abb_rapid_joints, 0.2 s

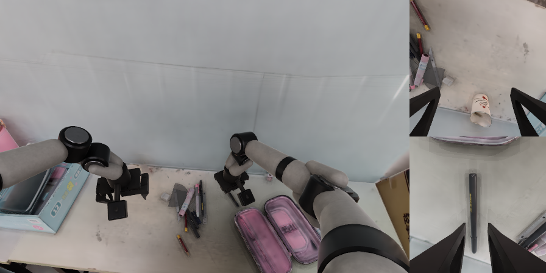R joints -51 16 -56 -62 -106 -69 -17, 489 -84 36, 7 4 -100, -46 89 1, 27. L joints -74 62 -79 -100 -33 -46 -56, 372 220 171, 0 -1 -100, -18 98 -1, 89. Camera -4 -13 792, 71 2 -70, 1 -100 -2
T_ROB_R: MoveAbsJ [-50.9,15.9,-55.9,-61.8,-106.0,-68.8,-16.8], vmax, fine, tool0;
T_ROB_R: g_MoveTo 27.4;
T_ROB_L: MoveAbsJ [-73.6,62.4,-78.5,-100.2,-33.1,-45.9,-56.0], vmax, fine, tool0;
T_ROB_L: g_MoveTo 89.3;

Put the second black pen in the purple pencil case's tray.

T_ROB_R: MoveAbsJ [-50.8,16.3,-55.9,-62.3,-105.1,-68.3,-17.8], vmax, fine, tool0;
